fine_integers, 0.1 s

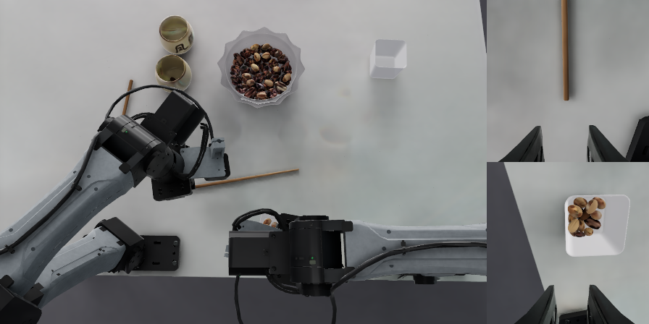R 8 -32 142, 7 6 -100, 98 -17 5, 24. L 138 160 102, 1 -12 -99, -98 -18 1, 31. Camera -14 12 872, 23 5 -97, 1 -100 -4
820,-3206,14235,-24007,-20170,-1373,2370,13802,15994,10211,23427,-19564,1314,3111

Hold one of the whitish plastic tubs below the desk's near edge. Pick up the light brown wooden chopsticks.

892,-3143,14682,-23892,-20142,-1662,2446,13899,15918,10517,23436,-19606,1410,3240
